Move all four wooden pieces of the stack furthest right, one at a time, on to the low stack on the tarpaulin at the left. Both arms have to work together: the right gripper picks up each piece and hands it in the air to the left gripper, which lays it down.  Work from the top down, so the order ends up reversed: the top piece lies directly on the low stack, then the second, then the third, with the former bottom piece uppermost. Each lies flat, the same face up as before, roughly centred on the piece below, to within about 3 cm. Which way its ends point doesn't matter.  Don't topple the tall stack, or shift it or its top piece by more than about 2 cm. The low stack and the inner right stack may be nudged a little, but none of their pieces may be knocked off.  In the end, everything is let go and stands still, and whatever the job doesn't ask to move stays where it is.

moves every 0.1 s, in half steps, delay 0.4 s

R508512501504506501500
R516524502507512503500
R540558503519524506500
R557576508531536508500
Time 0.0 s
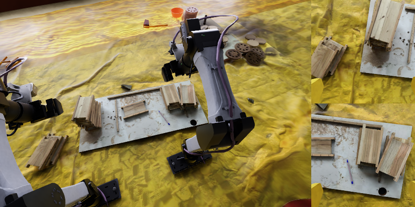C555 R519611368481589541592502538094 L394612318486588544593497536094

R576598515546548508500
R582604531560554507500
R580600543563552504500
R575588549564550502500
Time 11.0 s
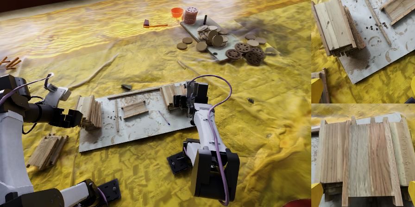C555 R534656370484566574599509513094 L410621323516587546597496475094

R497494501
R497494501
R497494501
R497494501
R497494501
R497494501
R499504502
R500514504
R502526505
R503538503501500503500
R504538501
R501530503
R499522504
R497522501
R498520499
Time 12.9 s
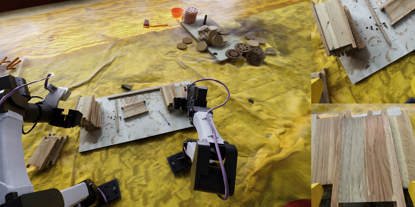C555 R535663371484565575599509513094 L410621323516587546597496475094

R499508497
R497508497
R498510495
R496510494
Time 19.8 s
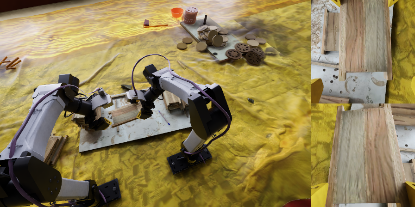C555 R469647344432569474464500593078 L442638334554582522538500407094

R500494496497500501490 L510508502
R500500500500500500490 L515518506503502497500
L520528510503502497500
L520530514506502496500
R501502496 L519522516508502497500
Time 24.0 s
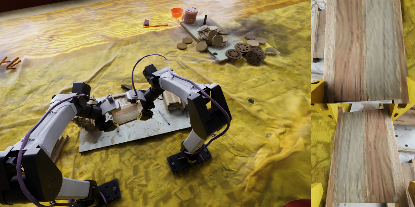C555 R469647345432569474463500593094 L447650336556580522537500407078

R607492534498528506500 L385456454506488500490
R614494533496546505500 L371454440507480499490
R609498524496562505500 L366462425505468498490
R598500518497568503500 L369468419505462498490
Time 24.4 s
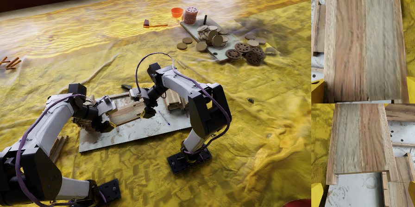C555 R475647349431569476467500594094 L441650334555580522538499407078

R588502522499572504500 L371474418503456499490
R588508533499578502500 L374480417501454498490
R594512540497582501500 L375484420501450498490
R596512545498584499500 L371484423501450498490
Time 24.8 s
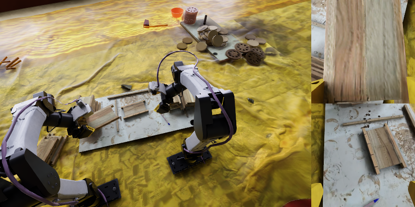C555 R494646356427568496494500600094 L417647326550581532555500416078

R598512546499584497500 L367486428501448498490
R600512546501586498500 L363490428500446496490
R602510547503588499500 L369498430500448496490
R605508550503588499500 L371504434500448496490
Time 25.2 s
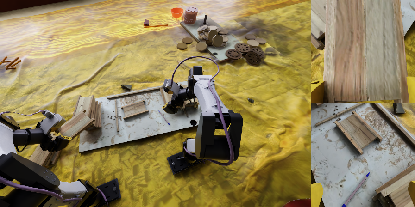C555 R509647360429566524533502594094 L393645313537580546578500437078

R608506552504590500500 L389526445500456496490
R612504553504590500500 L397544455501462496490
R612510549507590499500 L424564470500476500490
R610514548510588497500 L439574480501486503490
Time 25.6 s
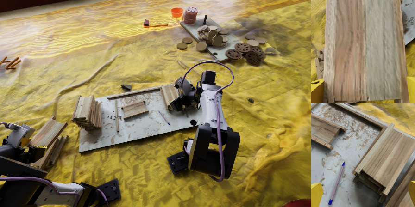C555 R523648366445567550569503572094 L370646301522580555594498465078

R590536538510570496500 L455580488502494505490
R574554532510556496500 L464586488
R551550525510536496500 L470570490
R537536521511524494500 L473550491501500507490
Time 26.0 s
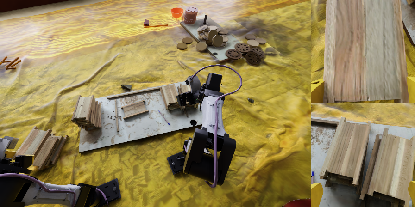C555 R537651372468568566592504539094 L355654293515580558598495482078

R523504522516512491500 L484524498501500507490
R513490520516506491500 L493510501
R511488515514504493500 L498504499
R511494511509504493500
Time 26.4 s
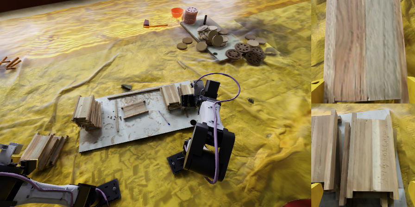C555 R545661374484569570598506517094 L351667292514580558599494485078

R510496506509506495500
R510498506507506494500
R510498506507506494500 L504502500
R511498504507506494500 L504502500
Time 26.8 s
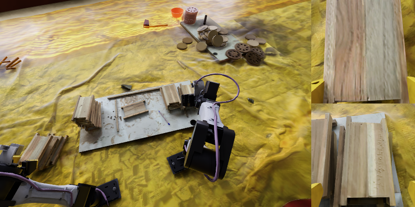C555 R546661375486567573599504516094 L349669292512580558599497484078

R511498504506506496500
R509498504506506496500
R509498504506506496500
R509498504506506496500
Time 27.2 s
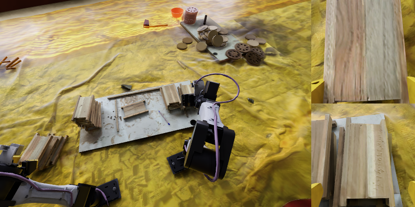C555 R546661376486567573599504516094 L349669292512580558599497484078

R509498504507506494500
R509498504507506494500
R509496504506504496500
R509494506506504496500
R507494505506504496500
R507504509507504494495 L500502500
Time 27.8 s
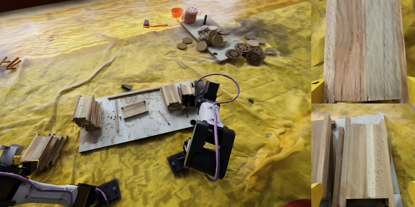C555 R546661376486567573599503515094 L349669292512580558599497484078

R509512510509506495495 L500508500
R507524509507506494500 L500514500
R505528509506506496500 L498516499
R507520509506504496500 L496514500
R509512510509504495500 L496516500
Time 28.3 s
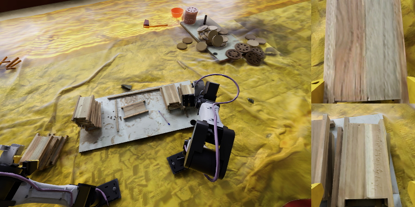C555 R547662376487566574599503515091 L350669292512580558599497484078

R509508510509504495500 L496518500
R508510507508504497500 L498522499
R506510507506502496500 L498518499
R506510507506502496500 L498516499
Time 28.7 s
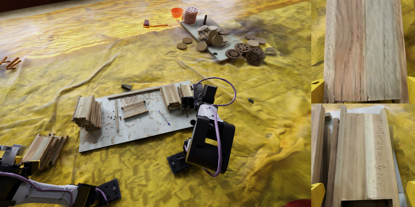C555 R546667376488567573599503514090 L350671292512580558599497484078

R506510507506502496500 L498516499
R505508504506502496500 L498514499
R505504504506502496500 L498512499
R505498504506502496500 L498510499
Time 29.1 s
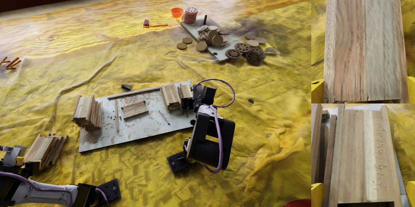C555 R546669376488566574599503514090 L350673292511580558599497484078

R505496504506502496500 L498508499
R505498504 L500508500
R506498502 L500508500
R506498502 L500508500
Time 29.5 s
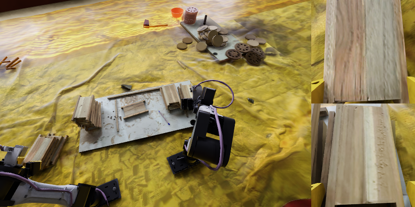C555 R546671376488566574599503514090 L350674292511580558599497484078

R504498501 L500508500
R504500501 L500508500
R504500501 L500506500
R504500501 L500506500
R504500501 L500506500
R504498501 L500504500
R504498501 L500504500
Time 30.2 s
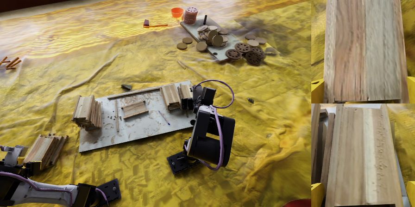C555 R547671376488565575599502514090 L350674292511580558599497484078

R505496504 L500506500
R503496503 L500506500
R504498501 L500504500
R504498501 L500504500
L500504500
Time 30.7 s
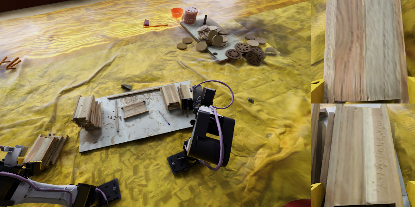C555 R547671376488565575599502514090 L349674292511580558599498484078

L500504500
R504498501501502498460 L500504500499500497517
R504498501501502498460 L500504500499500497517
R502498501501502498460 L500504500499500497516
R502498501501502498460
R502498501501502498460
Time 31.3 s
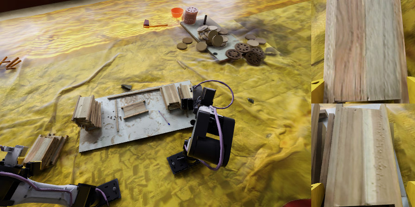C555 R547671376489565575599501514081 L350674292511580558599497484078

hold
R501492496497502501490 L499488497
R499484491493502501490 L498474495
R499446491493502501490 L497442490499502502500
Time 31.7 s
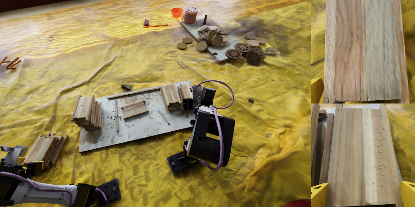C555 R547671376489565575599501514074 L350675292512580558599497484093

R500410496 L501416486
R484372498499490502490 L540396501499516502500
R467360491500478504490 L582384522499530504500
R426400468496454505490 L626394542499544504500
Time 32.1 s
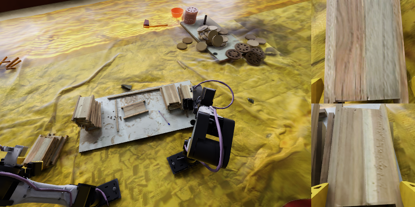C555 R547670375489566574599502513074 L349674292513580558599496484093

R390442447493432508490 L646412554499550504500
R365480433489416506490 L653434553497552501500
R360490429491408505490 L656452547496550499500
R363480434498406506490 L652456546496548499500
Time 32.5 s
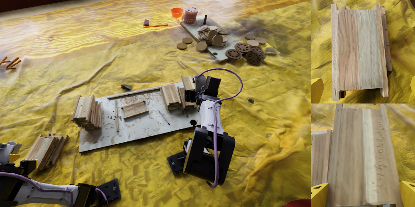C555 R546650377488564576599500516074 L354661293516580558597496478093

R367472438504406506490 L648456544496546500500
R369472439504408506490 L646452543496544500500
R370474437503408508490 L644454545496542500500
R373474436503410508490 L643456542496540500500
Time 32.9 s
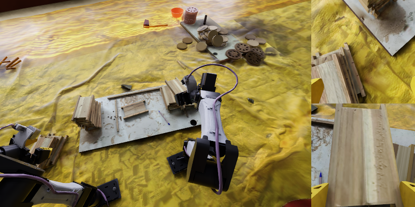C555 R528648369461568562587503550074 L376650305530580552588498452093

R377474436503410510490 L637454544496540500500
R379472437503412510490 L632450546499538504500
R382472435501412509490 L626446550500538504500
R383472436500412511490 L624458550500534504500
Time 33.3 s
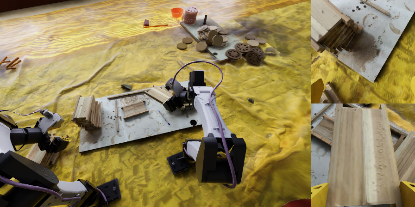C555 R506647360436569535551504586074 L402643317545580539567498426093

R386472435500414511490 L622468551499532504500
R398474438497422512490 L601502543497518503500
R410474440496428511490 L579526540498506506500
R435474452496446511490 L544530530501496507500
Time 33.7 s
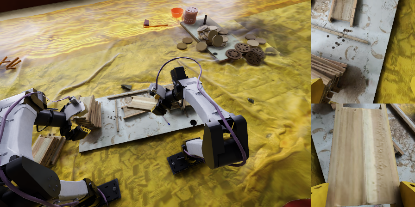C555 R490647352428569507514504599074 L423636325553580528548499412093

R455474461494460510490 L520528525503492508500
R480484479497478507490 L498516521506492507500
R493492495498490506490 L490510515507494505500
R497494497498496506490 L488506513507496505500
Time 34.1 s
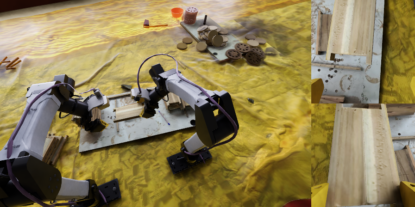C555 R473646345431569480475503597074 L442636331557580517534496406093

R497492497496496505490 L491506507504498506500
R498492495496496505490 L491506505504498506500
R500492494494498504490 L491506505504498506500
R499492493494498504490 L491506505504498506500
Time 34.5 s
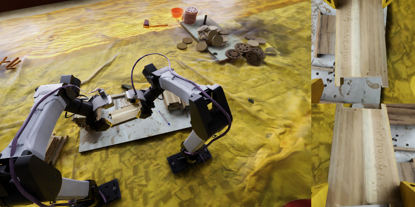C555 R470646344433569474465501594074 L444638332557580518536496407093

R499492493494498504490 L492506503502498505500
R499492491494498504490 L492506503502498505500
R501492492494498504490 L492506503502498505500
R501492492492498503490 L492506503502498505500
R501492492492498503490 L492506503502498505500
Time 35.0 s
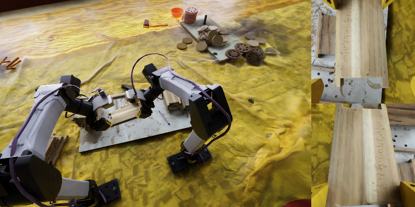C555 R469646344433569474464500593074 L443638333557580519536497407093

R500492489492496503490 L492506503502498505500
R500492489492496503490 L492504503
R500492489492496503490 L495500502
R502492490492498503490 L497498501
R501492492492498503490
